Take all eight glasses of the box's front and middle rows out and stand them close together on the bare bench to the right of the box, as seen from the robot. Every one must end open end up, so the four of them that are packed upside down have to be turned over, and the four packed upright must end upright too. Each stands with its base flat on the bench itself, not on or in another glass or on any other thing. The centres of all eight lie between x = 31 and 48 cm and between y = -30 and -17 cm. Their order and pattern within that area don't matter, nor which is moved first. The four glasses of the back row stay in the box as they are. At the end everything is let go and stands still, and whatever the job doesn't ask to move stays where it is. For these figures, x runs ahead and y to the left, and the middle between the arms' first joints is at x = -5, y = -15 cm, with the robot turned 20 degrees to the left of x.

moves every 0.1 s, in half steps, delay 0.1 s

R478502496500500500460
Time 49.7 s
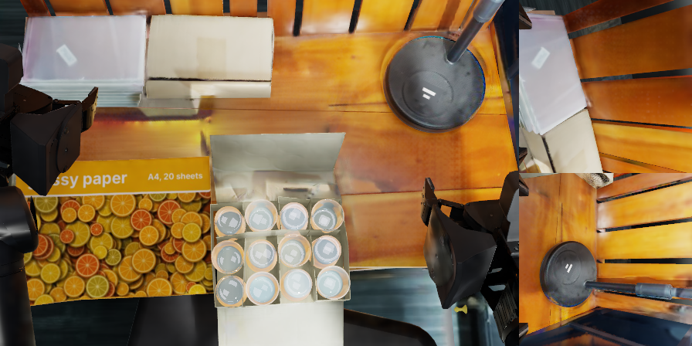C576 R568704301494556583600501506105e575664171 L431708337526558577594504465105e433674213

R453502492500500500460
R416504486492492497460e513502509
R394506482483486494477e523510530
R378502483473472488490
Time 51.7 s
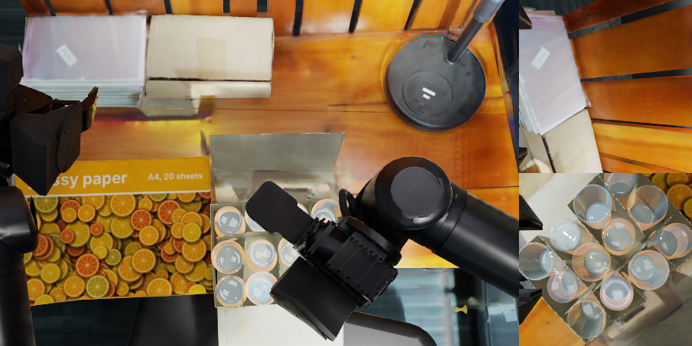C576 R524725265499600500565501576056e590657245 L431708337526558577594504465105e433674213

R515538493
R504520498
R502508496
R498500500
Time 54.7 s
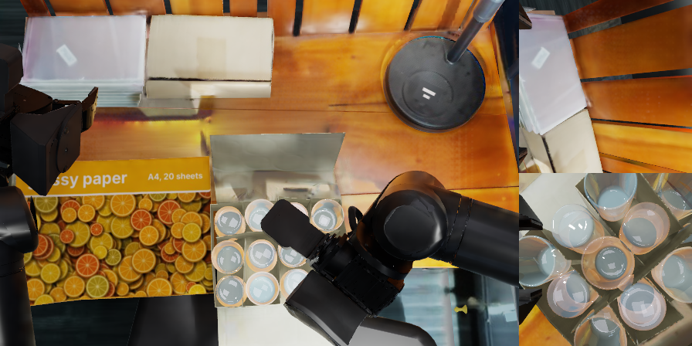C576 R527734264500600500563500577056e595650249 L431708337526558577594504465105e433674213

R500498502500500502475
R500500502500500500483
R500502500500500500488
R502502500500500500488
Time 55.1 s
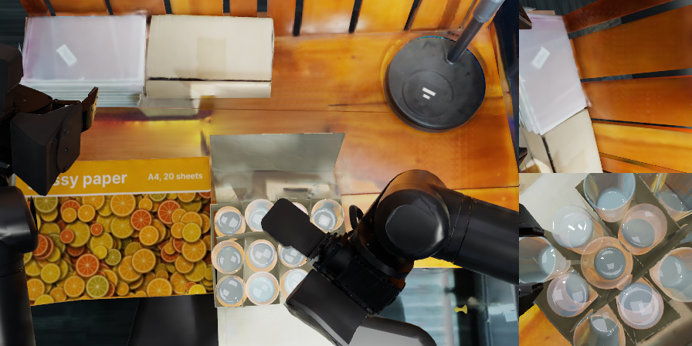C576 R527734264499600500563501577043e596650249 L431708337526558577594504465105e433674213

R502500500500500498488
hold
hold
hold
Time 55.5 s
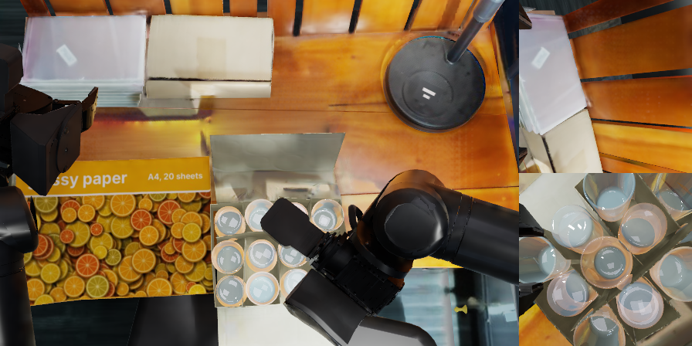C576 R527734264500600500563500577043e595650250 L431708337526558577594504465105e433674213

hold
R504476500 L519502484500502502460
R506452499 L537504468498504502460
R500418504 L567508445495518511460e467488451
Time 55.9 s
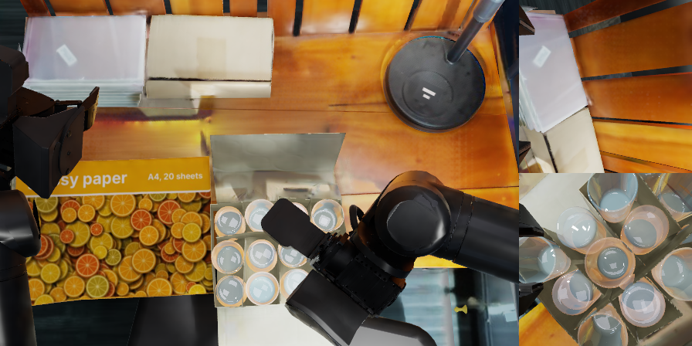C576 R527729263501600499563500577043e597648251 L434709334526559576593505464078e431673210

R501396506 L580508432494532519470e439478447
R505398514502496502490 L587510426492544525483
R512410519504494502490e526428540 L588510427490548527492
R529432533504492502490e529422535 L586508428491550529500
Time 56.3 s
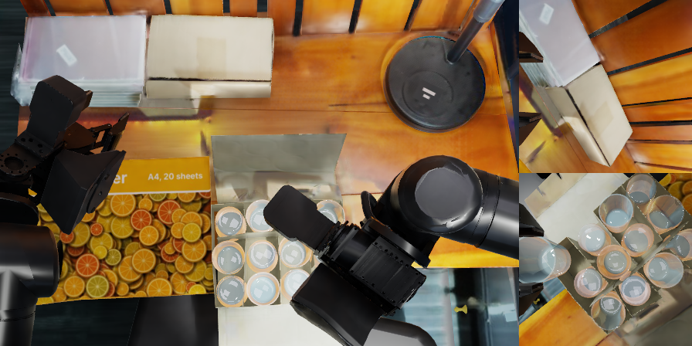C576 R528710264500600498562502578044e601639255 L450710321535568564578517440050e421669204

R547448548504492500490 L586508428491552529500
R573470568504492498490 L588510427489552529500
R588484582502490500490 L586508430491552529500
R603492597502490500490e531472489 L586504432493552529500
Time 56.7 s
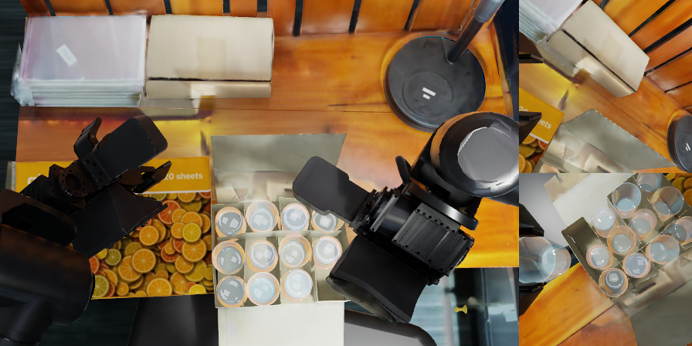C576 R542704275500600499554501584044e607629257 L466712306539581545546526415049e409664210

R604494599502492500490e535454491 L586506430491550529500
R606492601504490498490 L588506429490552527500
R612492604504488498490e544410494 L586506430491552529500
R605506593504486498490e536414497 L582508430491552529500
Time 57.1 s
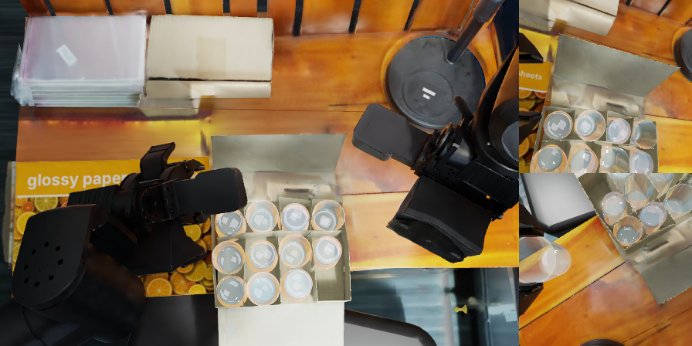C576 R558705290499600498550502586044e612621256 L482714292533591525507525403049e406661227

R600518585504486498490e528428497 L582510430491552529500
R573544553502488498490e512466499 L580510432491552531500
R542562520502494496490 L580510432493552531500
R510578499 L576510435493550531500
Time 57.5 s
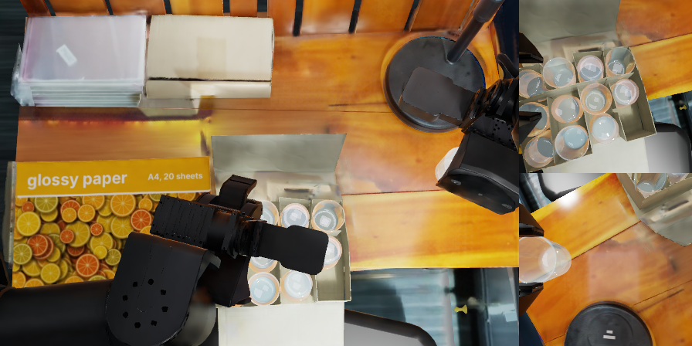C576 R571712303500600501544499590044e615615256 L499715277518598509466514407049e418661247

R502584496 L574512435493550529500
R501586492 L561520448496538522500
R501582492 L548530459498526518500e576494537
R499562492 L532550473497518512500e550498519
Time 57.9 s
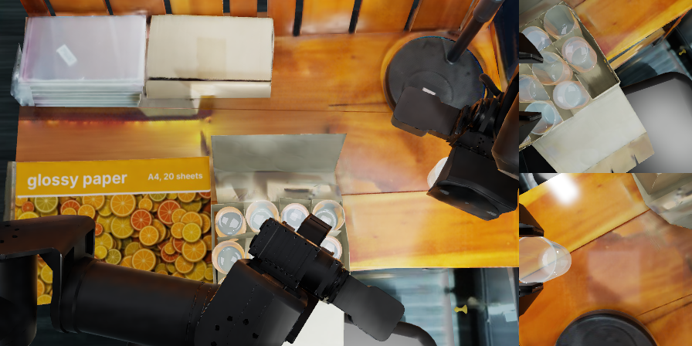C576 R572729303500600501543499590044e612621257 L513719264503600500441502420049e433662257

R499544494 L519564486501512506500
R498520498 L505558491
R498508498 L501546492
L500524498e506500501
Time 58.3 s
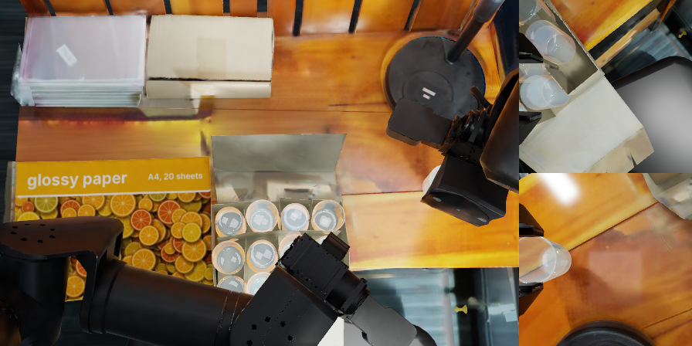C576 R572734302501600500544499590044e610624257 L515730263501600501436501423049e439663257

L500508498e505496508
hold
hold
hold
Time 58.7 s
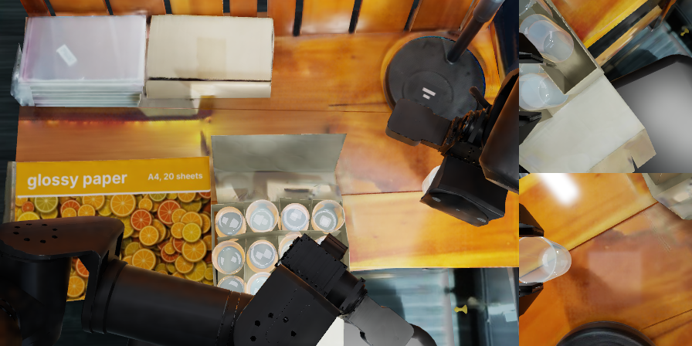C576 R572734302501600500543500590044e610624257 L515731263500600500437500423049e439663257

hold
R500500500500498500514
R500500500500498500507
hold
hold
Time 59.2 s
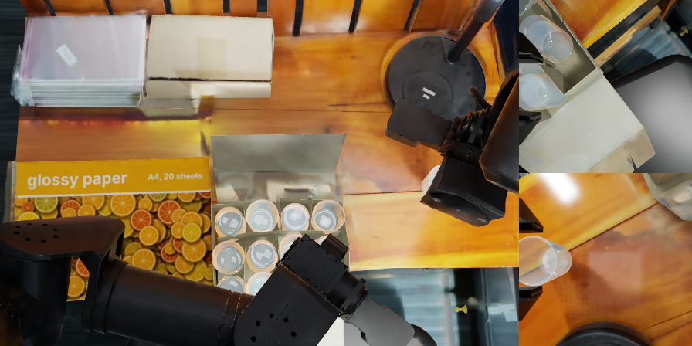C576 R572734302500600500543500590051e610624257 L515731263500600500436500423049e439663257

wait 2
R498478500
R498456500
R500442504
R502438504
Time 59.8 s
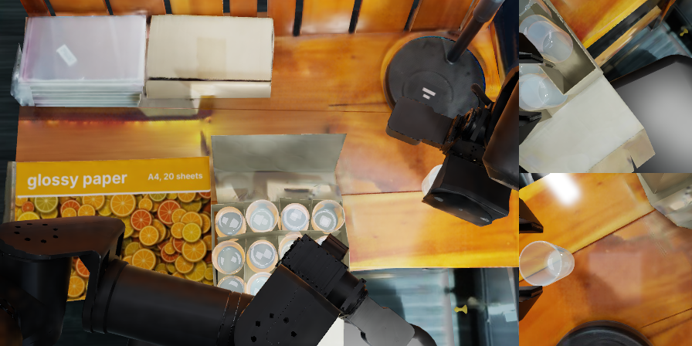C576 R571728302501600500542500591051e611621257 L515731263500600500436500423049e439663257

R502462504
R502486504
hold
hold
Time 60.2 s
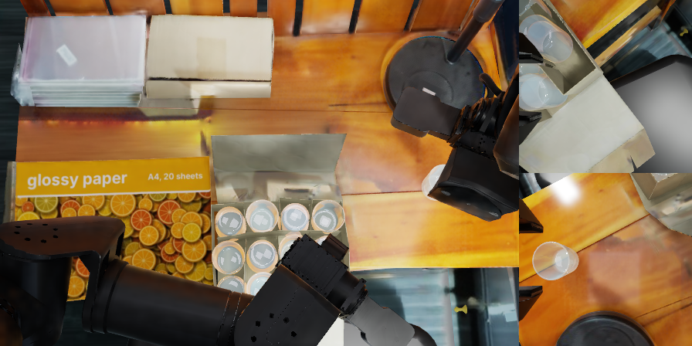C576 R571723302500600501542499591051e613618257 L515731263500600500436500423049e439663257

L498504496
L493508495
L491510493
L491512495
L496510496
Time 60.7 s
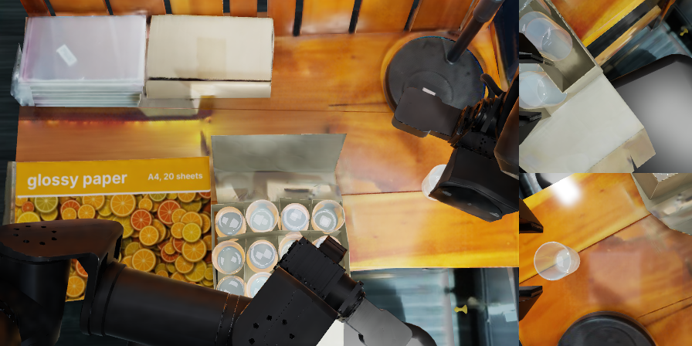C576 R572723302500600500543500590051e613618257 L515732262501600501436501423049e439663257

L496508498e503496508
L496508500e503494510
L498504502
L498504500
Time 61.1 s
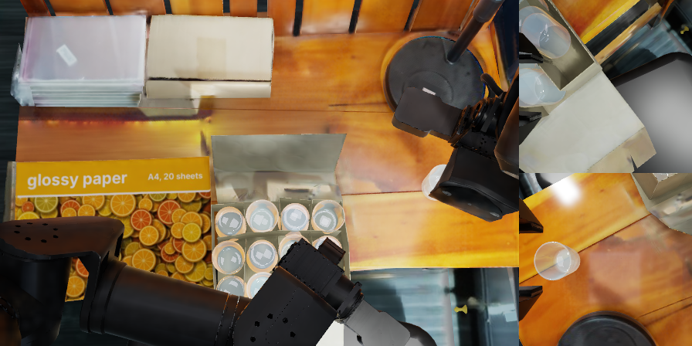C576 R572723302500600500543500590051e613618257 L514733262501600500436501423049e439663257

L498504500
L498506500
L498508500
L498506498
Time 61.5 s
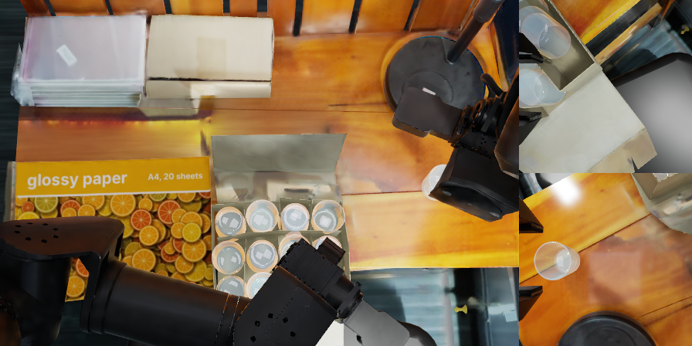C576 R572723302500600500543500590051e613618257 L514734262501600500436501423049e439663257

L498506500
L500506500
L498506500
L500504500
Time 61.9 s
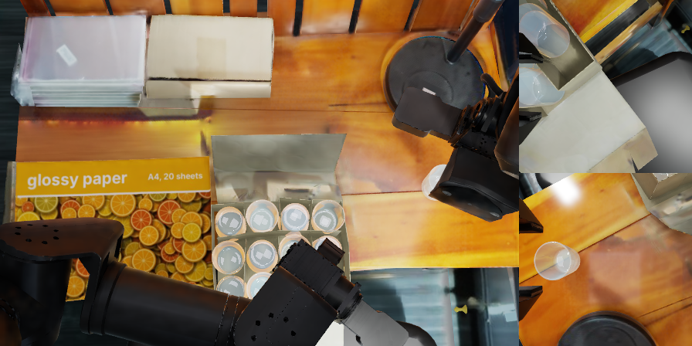C576 R572723302500600500543500590051e613618257 L514735262501600500436501423049e439663257

L498506500
L500500500
L500500500
hold
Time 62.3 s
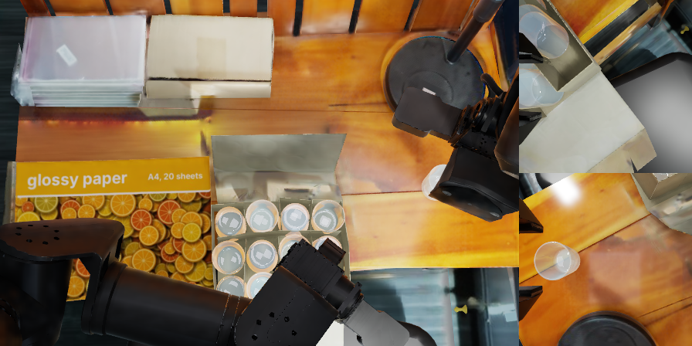C576 R572723302500600500543500590051e613618257 L515734262501600500436501423049e439663257

hold
hold
L498500502
L498498502500500500476
L500498502502500500476
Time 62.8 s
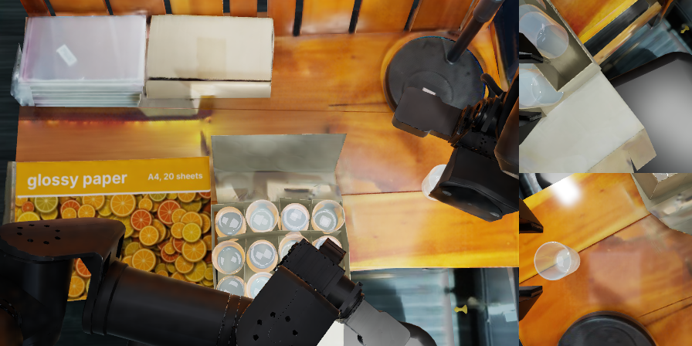C576 R572723302500600500543500590051e613618257 L515734262501600500436501423042e439663257

L498500500500500500483
L498502498500500500488
L498502498500500500488
L498500498500500500488
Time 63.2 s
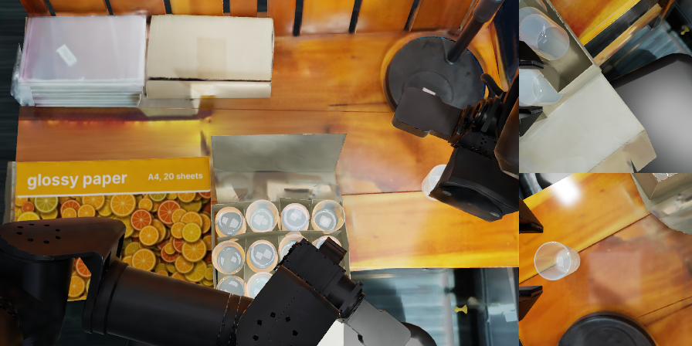C576 R572723302500600500543500590051e613618257 L515734262501600501436501423038e439662258

L496478496
L493454493
L498422498
L500400500
L500398504503504494490
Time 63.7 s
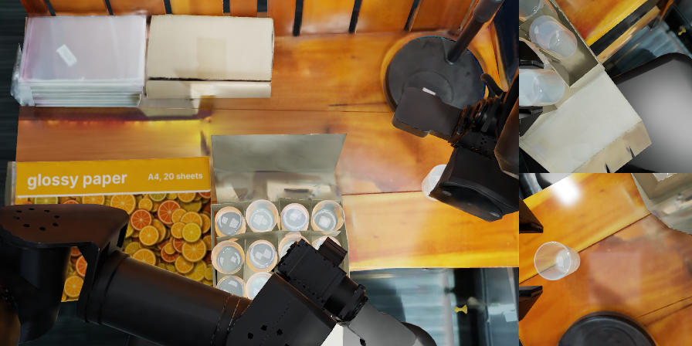C576 R572723302500600500543500590051e613618257 L514720261500600500437500422038e438659262

L499406506505506489490
L481430512512512475490
L470448521518520460490e367476478
R478492496500500500519 L453468514516524454490e326468440
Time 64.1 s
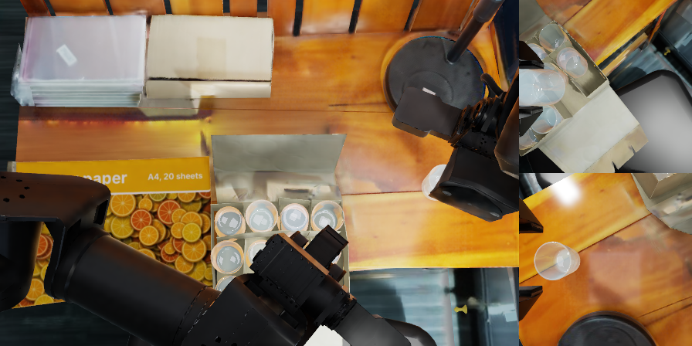C576 R572723302500600500543500590051e613619257 L510705265518598508432518429038e425651264

R457486492500500500519 L454474518518524452490
R420476485500498502514 L448482519518522454490
R402468481 L448486525520522452490
R384462479503494516500 L444490527520522454490
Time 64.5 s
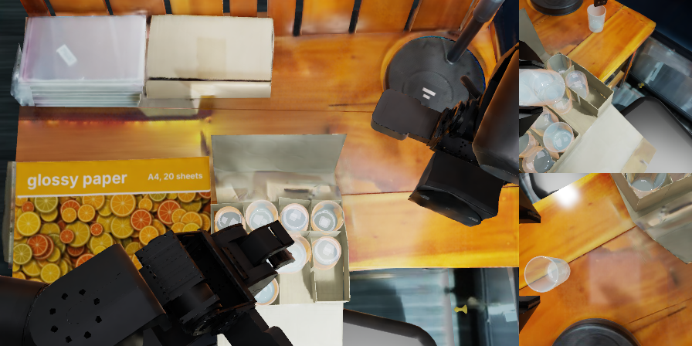C576 R559718299502600500543499590069e610621259 L502701269555582515434554448038e393637250

R378462479507492529500 L441494532520522456490
R396466480510488541500 L439498534520522458490
R410470482513484551500e546492457 L435502538520520458490
R426474481513486551500 L435502536522520458490
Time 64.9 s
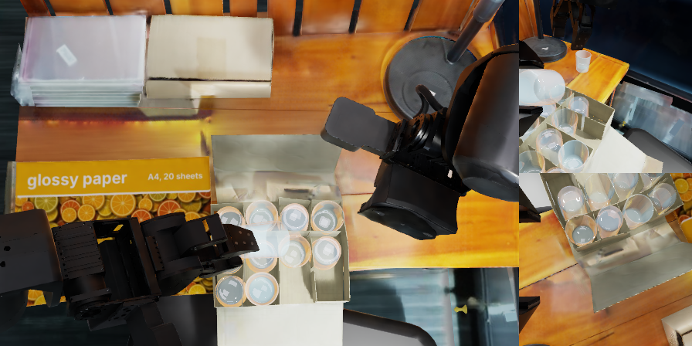C576 R536710296472596507535503594069e612623256 L492698274583554513451581468038e380623240

R427476475511484551500 L433504536522520458490
R425478475511484551500 L435504536520522458490
R425480473511486551500 L439504536520522458490
R423480473511486551500 L437502538520520460490
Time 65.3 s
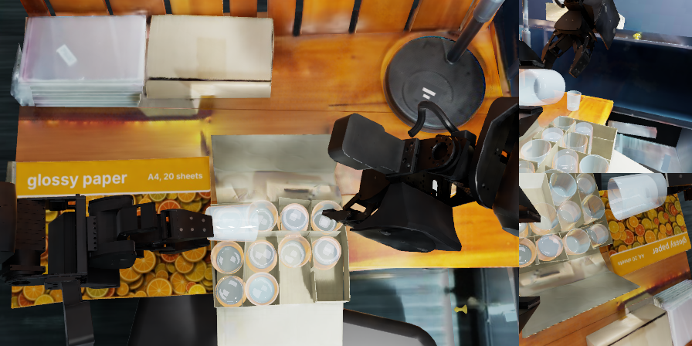C576 R519703293437577510522505598069e618625247 L481697280598520503480597489038e382624243

R427482475511486551500 L437502536519520462490
R428482477511486551500 L459502536512512475490
R424486477511486551500e470570481 L483502532507504489490e522526516
R416494484505490536500e456570498 L512498517504502496490e513520505
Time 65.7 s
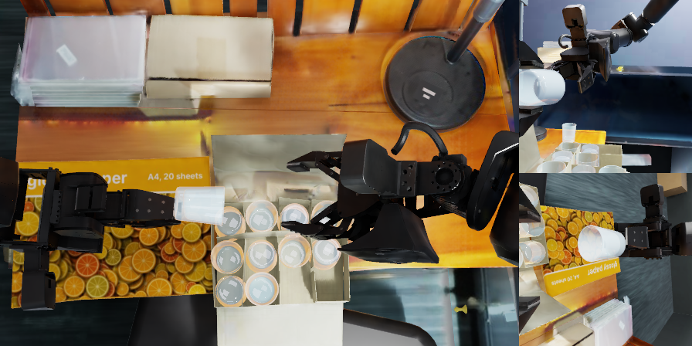C576 R503697289412546508509500600069e616633243 L473696286600501494499600500038e387630249

R413502494502494522500 L531500505
R428496501503496512500 L522500498
R450502503 L506498497
R476502502500500500461
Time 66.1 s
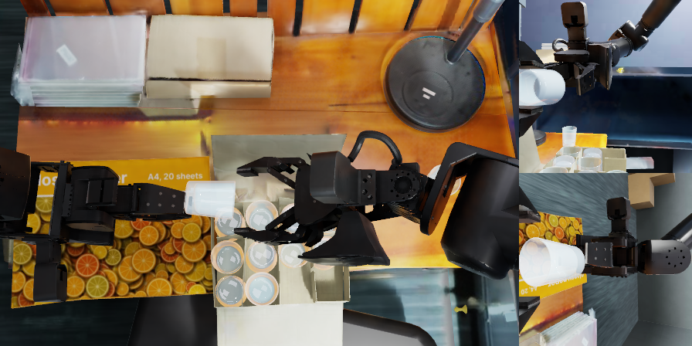C576 R489697288408538506506500600069e609642244 L476697286600500494500600500038e388633249

R492500501500500500461
R500502502500500500472
R498502498500500500488
R498502498500500500488
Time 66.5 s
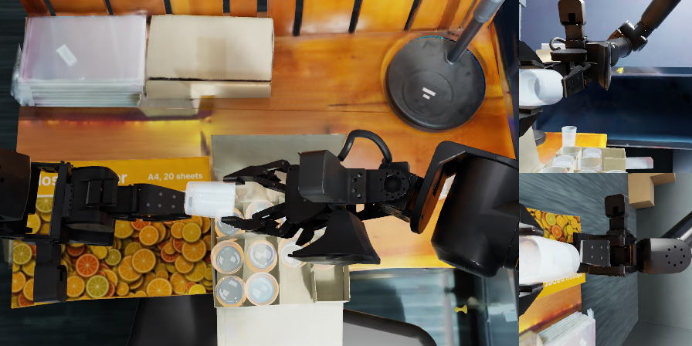C576 R488697289407537506507500600044e608643245 L476697286600500494500600500038e388633249

R498502498500500500488
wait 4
L502498500500500500514
L502498500500500500512
L502500500500500500509
hold
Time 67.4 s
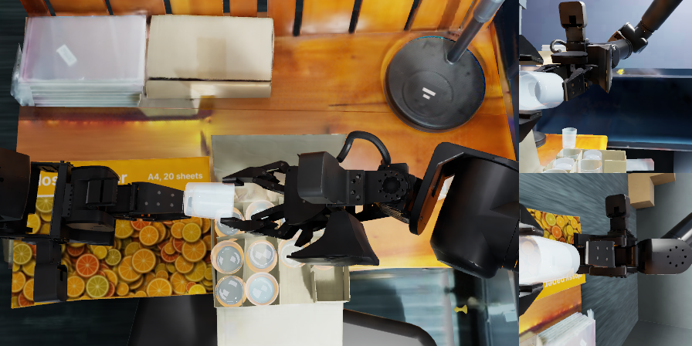C576 R488697288408538506506500600044e608643245 L476696287600500494500600500048e388633249

hold
L498504500
L498504500
R526498502 L490508497
R550498499500500498490 L479514494
R584502512494504480490 L509524489495496513500
